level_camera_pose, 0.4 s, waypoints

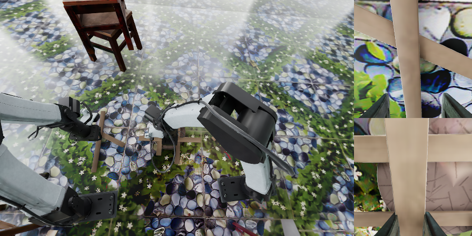R 4 648 182, 3 100 -1, 3 0 100, 24. L -362 659 186, 1 100 1, 100 -1 0, 49. Camera 724, 5 91 41, 100 -5 0
R501662296503600499503500600024 L410665296501600501600499500049

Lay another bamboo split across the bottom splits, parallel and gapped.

R500661296501600500504500600000 L409664298502600504600498503050
